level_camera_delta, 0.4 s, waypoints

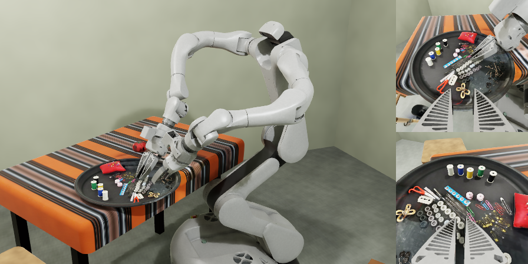R -244 796 1635, -45 80 -39, -65 0 76, 18. L -145 725 1470, -49 74 46, 69 0 73, 47. Camera 826, 0 34 94, 100 0 0

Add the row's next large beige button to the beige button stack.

R498511499501501501499 L500500500500500500502
